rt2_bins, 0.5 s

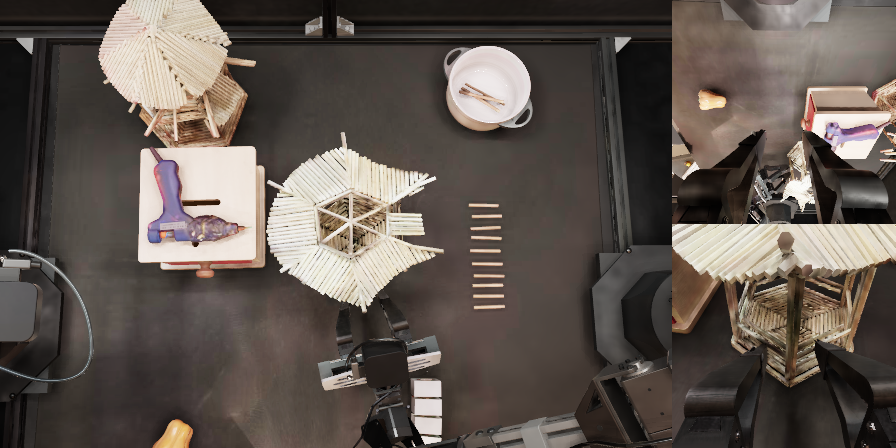R 30 -45 69, 92 21 -34, 23 -97 2, 35. L 12 316 246, 1 -26 -97, 100 2 1, 32. Camera -2 -3 871, 16 -1 -99, -1 -100 1

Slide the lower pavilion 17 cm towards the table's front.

0 96 121 172 128 128 128 99 128 128 128 128 128 128 115
